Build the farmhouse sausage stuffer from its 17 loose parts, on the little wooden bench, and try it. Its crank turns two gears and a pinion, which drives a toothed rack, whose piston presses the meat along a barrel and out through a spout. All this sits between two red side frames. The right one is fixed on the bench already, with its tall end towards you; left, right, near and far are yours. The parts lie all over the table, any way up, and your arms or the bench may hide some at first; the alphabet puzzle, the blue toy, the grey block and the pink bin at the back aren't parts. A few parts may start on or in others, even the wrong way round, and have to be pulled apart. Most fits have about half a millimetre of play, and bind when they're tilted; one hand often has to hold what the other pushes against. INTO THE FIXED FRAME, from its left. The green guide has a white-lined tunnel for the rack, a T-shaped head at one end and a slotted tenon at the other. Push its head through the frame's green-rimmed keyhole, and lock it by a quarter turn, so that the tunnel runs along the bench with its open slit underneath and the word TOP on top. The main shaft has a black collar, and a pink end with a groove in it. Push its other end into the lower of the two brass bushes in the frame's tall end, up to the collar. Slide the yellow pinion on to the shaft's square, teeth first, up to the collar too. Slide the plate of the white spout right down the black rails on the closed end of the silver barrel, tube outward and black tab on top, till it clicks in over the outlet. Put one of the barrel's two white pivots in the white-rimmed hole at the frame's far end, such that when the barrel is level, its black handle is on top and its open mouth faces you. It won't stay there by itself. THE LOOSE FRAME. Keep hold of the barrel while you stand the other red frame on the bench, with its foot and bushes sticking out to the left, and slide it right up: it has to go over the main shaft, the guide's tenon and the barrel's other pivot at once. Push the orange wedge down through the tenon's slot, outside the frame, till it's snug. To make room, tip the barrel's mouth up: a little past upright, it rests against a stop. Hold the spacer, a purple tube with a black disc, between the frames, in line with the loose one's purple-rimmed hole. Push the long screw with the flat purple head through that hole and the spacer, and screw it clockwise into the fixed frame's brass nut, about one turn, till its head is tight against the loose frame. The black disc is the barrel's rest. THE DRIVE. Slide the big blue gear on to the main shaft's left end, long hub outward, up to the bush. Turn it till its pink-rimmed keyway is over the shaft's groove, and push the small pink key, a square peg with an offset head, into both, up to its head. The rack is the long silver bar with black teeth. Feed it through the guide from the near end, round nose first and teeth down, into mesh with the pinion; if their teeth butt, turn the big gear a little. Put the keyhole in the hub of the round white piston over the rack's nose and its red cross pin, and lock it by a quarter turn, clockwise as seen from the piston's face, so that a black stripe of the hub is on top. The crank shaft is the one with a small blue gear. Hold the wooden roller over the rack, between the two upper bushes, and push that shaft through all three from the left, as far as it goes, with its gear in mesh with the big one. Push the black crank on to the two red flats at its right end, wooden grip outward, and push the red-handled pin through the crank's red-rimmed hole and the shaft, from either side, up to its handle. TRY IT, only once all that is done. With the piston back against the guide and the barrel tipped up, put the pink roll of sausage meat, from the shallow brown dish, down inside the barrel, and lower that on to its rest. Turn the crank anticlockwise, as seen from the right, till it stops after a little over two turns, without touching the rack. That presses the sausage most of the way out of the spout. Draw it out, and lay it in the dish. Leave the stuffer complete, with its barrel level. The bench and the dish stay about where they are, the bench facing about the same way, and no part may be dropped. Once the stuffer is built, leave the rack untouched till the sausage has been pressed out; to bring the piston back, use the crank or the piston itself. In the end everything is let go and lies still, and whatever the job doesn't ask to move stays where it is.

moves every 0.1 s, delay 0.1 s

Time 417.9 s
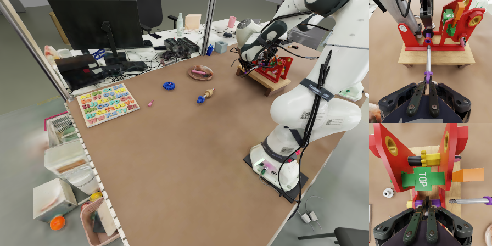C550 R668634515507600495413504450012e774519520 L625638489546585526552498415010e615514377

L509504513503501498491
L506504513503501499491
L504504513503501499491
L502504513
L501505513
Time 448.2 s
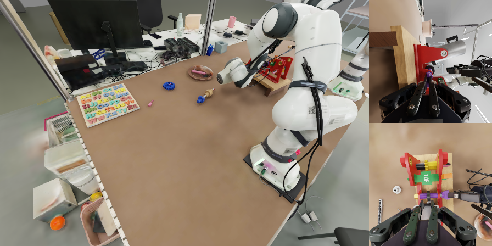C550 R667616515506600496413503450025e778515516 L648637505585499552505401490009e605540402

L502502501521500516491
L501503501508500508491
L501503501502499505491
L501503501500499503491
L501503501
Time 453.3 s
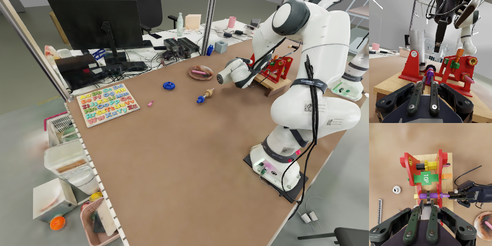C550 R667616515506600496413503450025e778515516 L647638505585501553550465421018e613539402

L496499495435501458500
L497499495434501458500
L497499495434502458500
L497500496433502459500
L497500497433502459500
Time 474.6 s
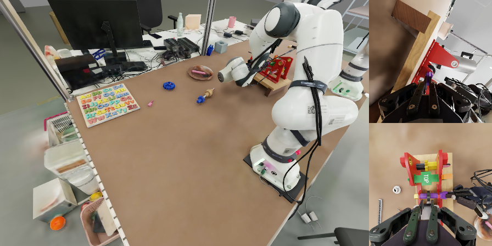C550 R667616515506600496413503450025e778515516 L650637506586502551480409537009e607539402

L500502502559500535491
L500501502559500535491
L500501501559500535491
L500501501542499524491
L500500501525499513491e499501501
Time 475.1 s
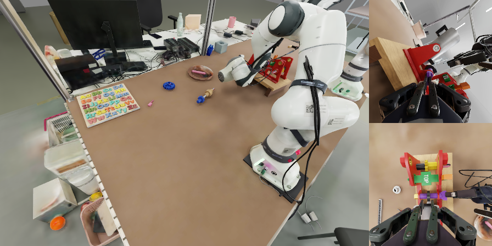C550 R667616515506600496413503450025e778515516 L650638506586503551523409466009e610539402

L500500501512499506491e497501501
L500500501507499503491
L500500501505499501491
L500500501504499501491
L500500501504499500491
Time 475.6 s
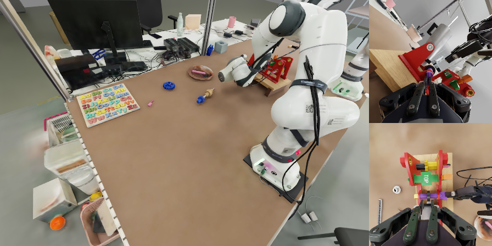C550 R667616515506600496413503450025e778515516 L650638506586503551530416454009e611539402

L501500502503499500491
L502500502503499500491
L502500502520499511491
L502500502537500521491
L502500502550500529491
L502500502557500533491
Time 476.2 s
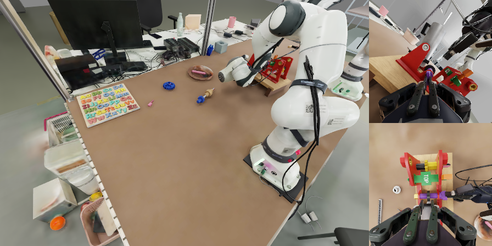C550 R667616515506600496413503450025e778515516 L651638506586502551538430439011e611539402

L502500502561500536488
L502500502563500537485
L502500502547500528482
L502500501533500519479
L501500501522500512477
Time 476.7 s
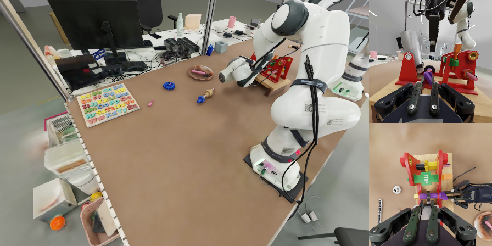C550 R667616515506600496413503450025e778515516 L651638507585502552552490415023e613539403

L502500501517500509477
L502500501514500508477
L502500501513500507490
L502500501513500507490
L502500501513500506490
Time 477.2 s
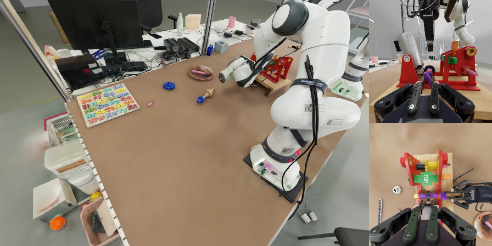C550 R667616515506600496413503450025e778515516 L650638507585502552552496415023e613539403

L502500501512500506490
L502500501512500506490
L502500501512500506490
L502500501512500506490
L502500501512500506490
L502500501499500498490
L502500501485500489490
L501500501472499481490
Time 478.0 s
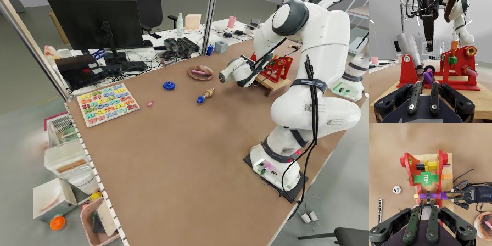C550 R667616515506600496413503450025e778515516 L650638507585502552552495415023e613539403

L501500501463499475490
L501500501472500481480
L501499501483500488483
L501499501491500493486
L501499501495500496487
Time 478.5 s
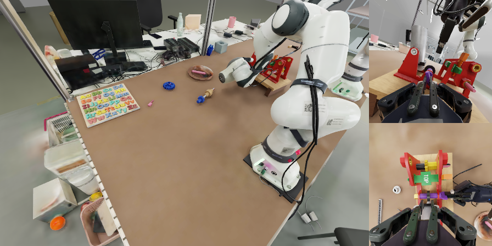C550 R667616515506600496413503450025e778515516 L651638507585502552549460422012e613539403

L501499501497500497488
L501499501498500498488
L501499501498500498490
L501499501498500498490
L501499501498500498490
L501499501498500498490
L501499501498500498490
hold
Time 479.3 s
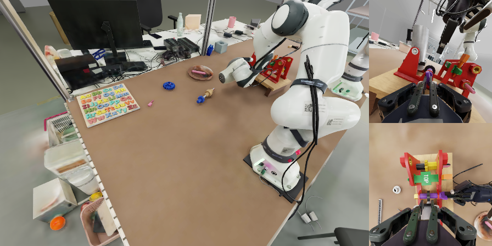C550 R667616515506600496413503450025e778515516 L651638507585501553548458423012e613539403

hold
hold
L501499501499501499514
L501499501499501499506
L501499501499501499505
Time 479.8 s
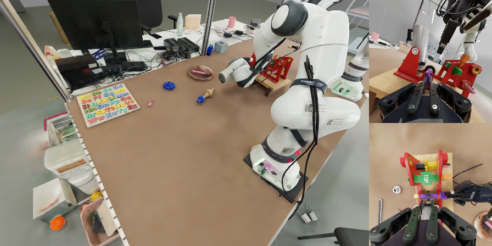C550 R667616515506600496413503450025e778515516 L651638507585501553548457423016e613539403

hold
L497501499
L496501499
L497501498
L498501498
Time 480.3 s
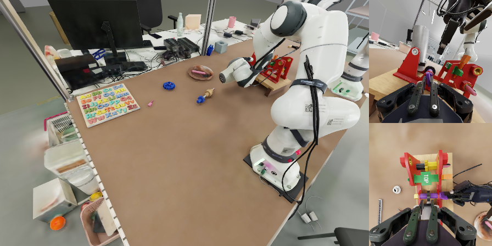C550 R667616515506600496413503450025e778515516 L651638507585501553548457423017e612540403

L500500498
L501500498
L501500498
L501500497
L501500498
L490500492
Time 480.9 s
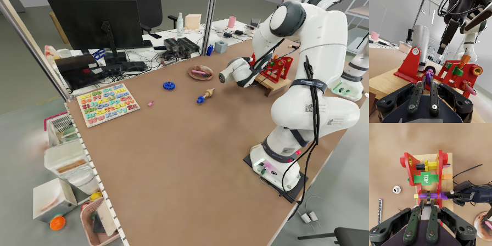C550 R667616515506600496413503450025e778515516 L651638507585501552548457423017e612540403

L479499485
L470493480499500500539
L464487475499500499539
L471465477500499499536
L484444480500500498526
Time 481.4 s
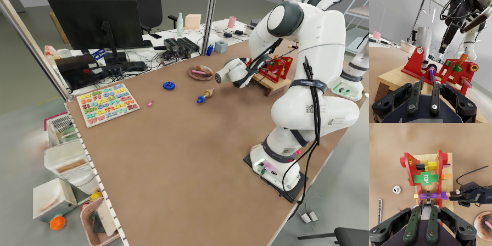C550 R667616515506600496413503450025e778515516 L643639505585503552548457424035e609539402

L496427484500500498516
L503419484500501498507
L504440484
L503465483
L503487484
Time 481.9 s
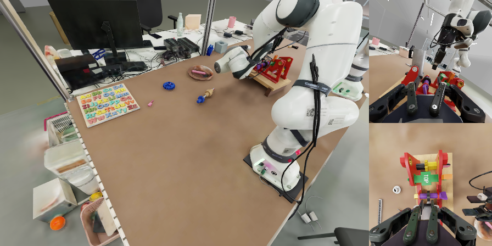C550 R667616515506600496413503450025e778515516 L639617504586500551546457423056e607528394

L504498485
L504500487
L503498489
L503497490
L502496491
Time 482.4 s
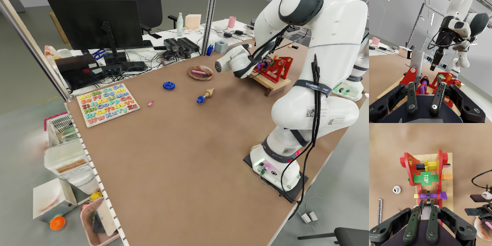C550 R667616515506600496413503450025e778515516 L640616503586500552546456423056e607526392

L502496491
L502496491
L502496491
L502496491
L503496491
L502495493
L501496496
L500498498
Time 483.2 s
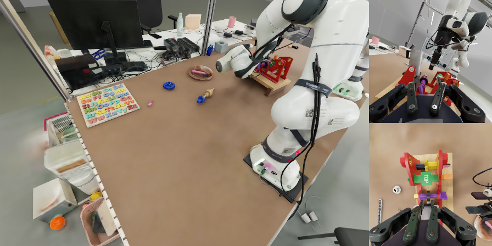C550 R667616515506600496413503450025e778515516 L640616501586501551546456423056e608525391

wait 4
L499500500e500499499
L498503499499501501500e499500500
L495507498497502503500e496501501
L491513496494505504500e493503502
L486517494491507505500e489505504
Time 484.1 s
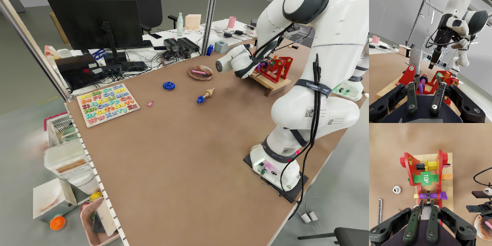C550 R667616515506600496413503450025e778515516 L640617500586504551547455424056e608524390

L479521495489508507500e485507505
L472526495487509508500e481510507
L466530496485510510500e478513509
L459535495483510511500e475516511
L451540496482509513500e472519513
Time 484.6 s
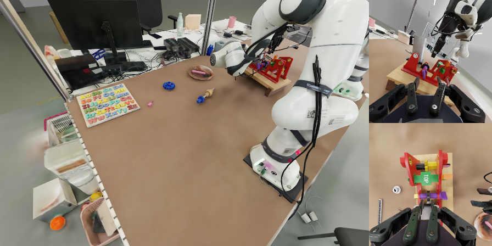C550 R667616515506600496413503450025e778515516 L631625494589522540545449427056e604524390

L443544496481508515500e470522514
L434547495481507517500e468524514
L426547495480506518500e466526513
L417545495481504520500e464527512
L408543495481502521500e463527510
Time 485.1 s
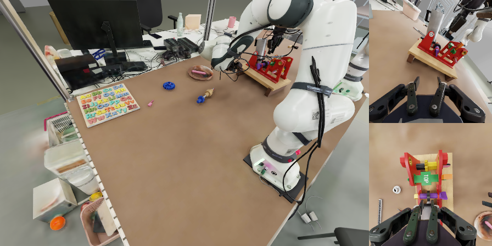C550 R667616515506600496413503450025e778515516 L607639488582552524554445436056e595527391

L400540495482500523500e462528509
L394536494483498523500e461528507
L390532494484496524500e461529505
L387527494486494524500e461529503
L386523494487493524500e462529502
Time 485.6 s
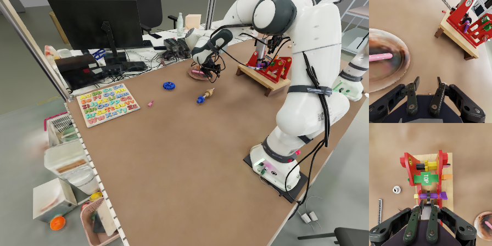C550 R667616515506600496413503450025e778515516 L566650483557581511574455449056e585532390

L387518493489492523500e462529500
L390514492491492522500e463529499
L395510491492491521500e465528498
L401507490494491520500e467527497
L408505490495491518500e469526496
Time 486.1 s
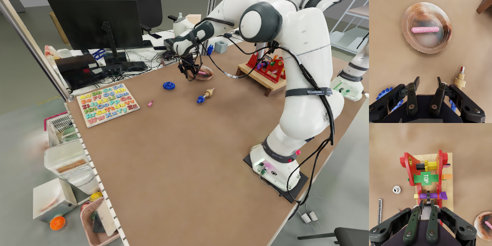C550 R667616515506600496413503450025e778515516 L523651478524597504590479462056e574537388

L418504490496492516500e471525496
L429504491497492513500e474524497
L441505492498493510500e477523498
L454507493498495507500e480521499
L468510495498496504500e483520500
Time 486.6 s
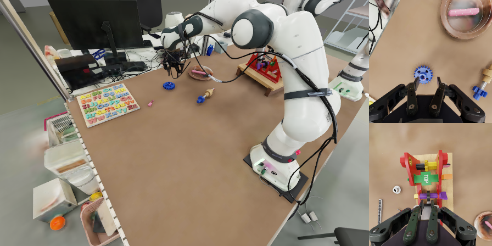C550 R667616515506600496413503450025e778515516 L495647474501600502596500471056e568540386

L481513498e486518501
L489515500
L493516500
L494516499
L494516498
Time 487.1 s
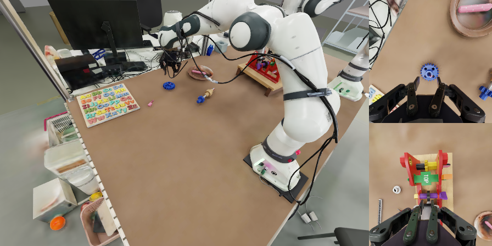C550 R667616515506600496413503450025e778515516 L490646474496600502596504474056e567541386

L494515497
L494515497
L495513497
L496510498
L497508498
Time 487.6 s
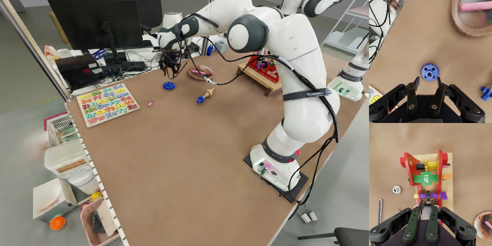C550 R667616515506600496413503450025e778515516 L489648473497600502596503474056e566542386

L497508498
L497508498
L497508498
L497508498
L497508497
L497508497
L498508497
L498506497
L499505498
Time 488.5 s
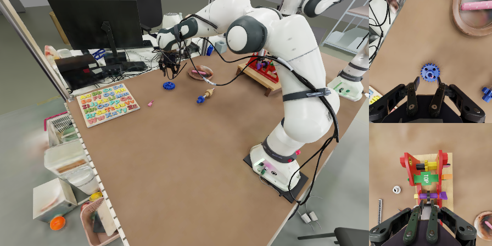C550 R667616515506600496413503450025e778515516 L489648474497600502597503474056e565543386

L499504498
L500504498
L500505497
L500505497
L499505497
L499505497
L499505497
L500505497
L500505497
L500504497
L500503497
L500502497
L501502497
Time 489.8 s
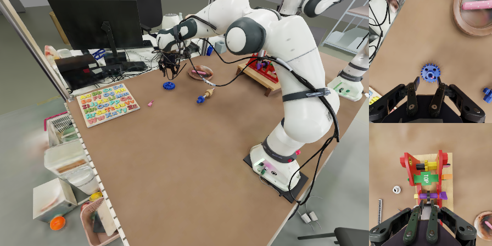C550 R667616515506600496413503450025e778515516 L488649474497600502597503474056e565544386

L501501498
hold
hold
hold
hold
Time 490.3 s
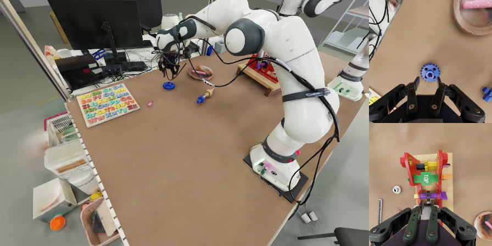C550 R667616515506600496413503450025e778515516 L488650473498600501597502474056e564545386

hold
hold
L501511499
L501519499499501499500
L501525499
L500522500
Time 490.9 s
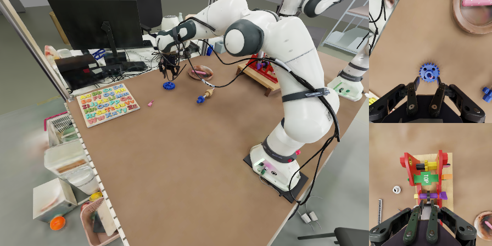C550 R667616515506600496413503450025e778515516 L489652472499600500597501474056e564546387

L498518502
L497514503
L496512504
L496511505
L495511505
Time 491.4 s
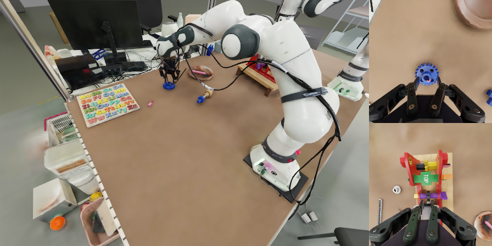C550 R667616515506600496413503450025e778515516 L490659471501600498597498474056e563549388

L495511505
L495511505
L495508505
L495505505
L495503505
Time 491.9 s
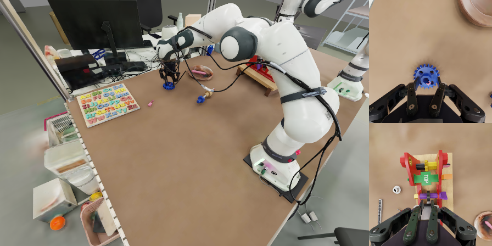C550 R667616515506600496413503450025e778515516 L490662471501600498597498474056e562551388

L495501505
L496501503
L497501502501500501460
L497501502501500500460
L498501502501500500460
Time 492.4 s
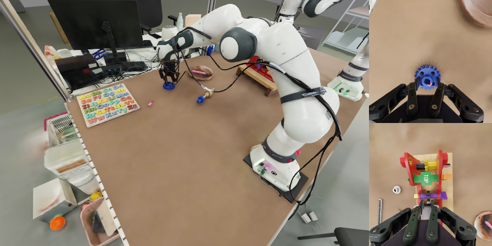C550 R667616515506600496413503450025e778515516 L489663472500600499597499474047e562551388

L498501501501500500460
L500501501501501500468
L500501501501501500469
L500501501501501500469
hold
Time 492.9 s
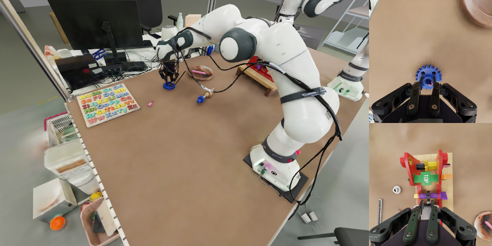C550 R667616515506600496413503450025e778515516 L489663472500600499597500474031e562551388

hold
hold
hold
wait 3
L502501500
L502501500
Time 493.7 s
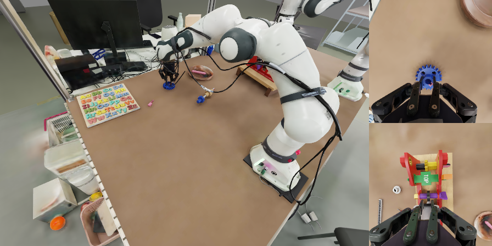C550 R667616515506600496413503450025e778515516 L488663473500600500596500474031e562551388

L502501499
L502501499
L502501499
L502501499
L502501499
L502501499
L502501499
L502501499
L502501499
L502501499
L502491499
L502481499
L506461499500499498490
L510442499499498497490
L526430496498495492490
L542425494496492488490
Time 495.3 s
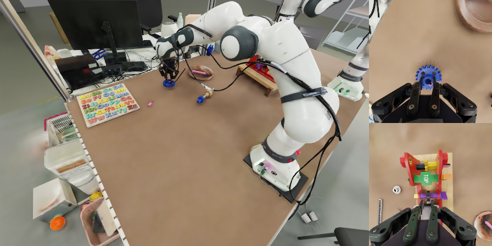C550 R667616515506600496413503450025e778515516 L489656474501600501596500474031e563549387

L555428492495489484490
L563434491494487482490
L568441491494485481490
L571446490494484480490
L566456490494485481490
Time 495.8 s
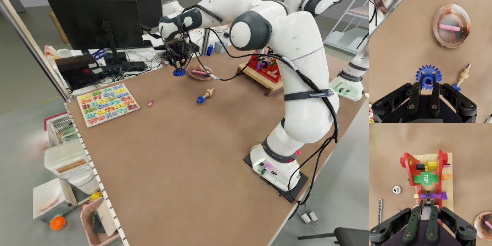C550 R667616515506600496413503450025e778515516 L508634474520598500597480485031e567538384

L560463489494486483490
L555468488494487484490
L541475489494490488490
L541477489494490488490
L545478490494490487490
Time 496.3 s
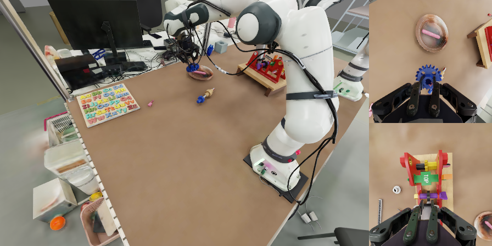C550 R667616515506600496413503450025e778515516 L527626474539592500592461498031e570532381

L551477490494489485490
L539479490495491489490
L540480490494491489490
L544480490494490488490
L551480490494489486490
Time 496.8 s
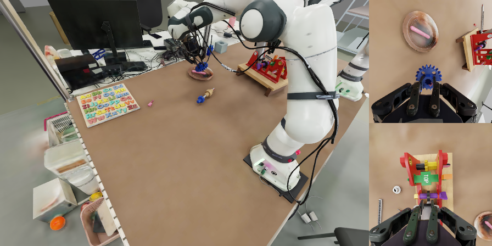C550 R667616515506600496413503450025e778515516 L541624473552586502585448508031e571529379

L554481489494489485490
L555481489494489484490
L554481489494489484490
L554482490494488484490
L553482491494488485490
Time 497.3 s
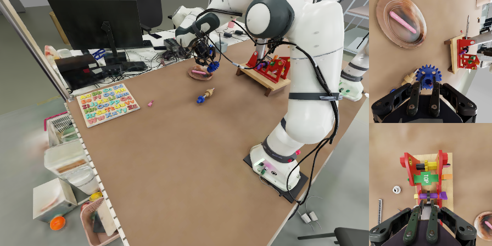C550 R667616515506600496413503450025e778515516 L560623473567574506572433520031e574526376

L552483492494488485490
L552484493494488486490
L551486494494488486490
L550487495495488487490
L550488495495488487490
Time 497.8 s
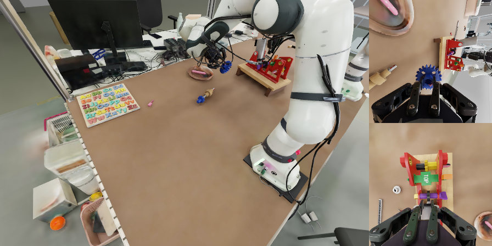C550 R667616515506600496413503450025e778515516 L579622471580559511554422531031e576522374

L550488496495488487490
L549487496495488487490
L549488497495489486490
L549488497495489486490
L548489498495489486490
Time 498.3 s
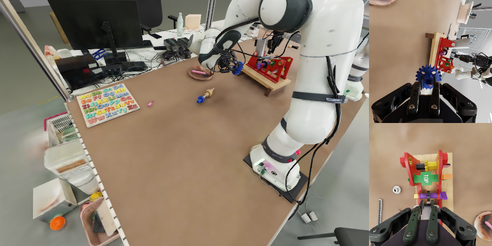C550 R667616515506600496413503450025e778515516 L598622470588544520533415540031e580519372

L547491498495489487490
L547492498496489487490
L547492499496489487490
L547494499497490487490
L547496500498490487490
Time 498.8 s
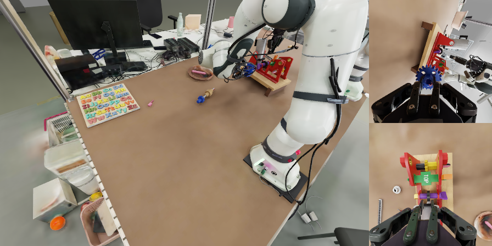C550 R667616515506600496413503450025e778515516 L617624469591528530510414550031e582518372

L546498501499490487490
L533496503500493491490
L533499504500494491490
L535501507500493490490
L541505509500492488490
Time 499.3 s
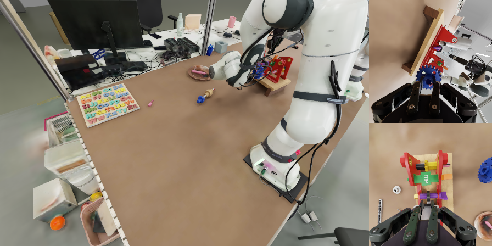C550 R667616515506600496413503450025e778515516 L632627467590516540492416553031e583518373

L534504508500494490490
L534504510501495490490
L531502513501495491490
L530501514501495491490
L526499514501496493490
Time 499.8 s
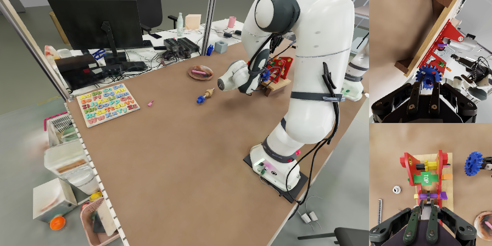C550 R667616515506600496413503450025e778515516 L645631466588507548477419554031e581521377

L522497515502497495490
L518495517503498497490
L516493517503499497490
L514493517503499498490
L510492517503499498490
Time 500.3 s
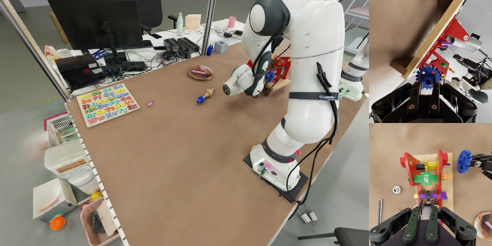C550 R667616515506600496413503450025e778515516 L652633467586503550471421554031e581525381

L509492518
L509491519
L511491520
L511491521
L509491520
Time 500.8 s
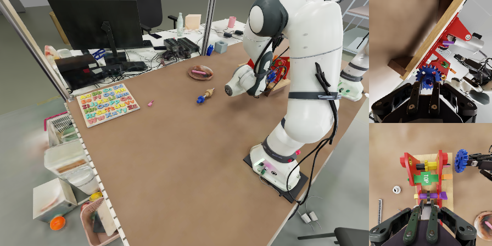C550 R667616515506600496413503450025e778515516 L654633468586502551470421554031e581525382

L507491519
L504491518
L503491517
L503491517
L503491517
L503491517
L503491517
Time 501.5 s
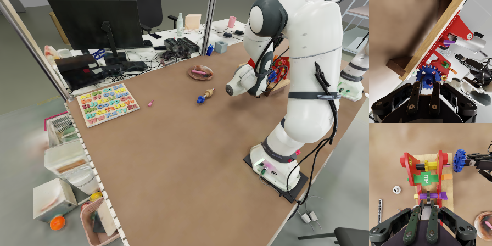C550 R667616515506600496413503450025e778515516 L656633469586502551470421554031e581526382

L503492515
L502494510
L501497505
L499499502
L498499501
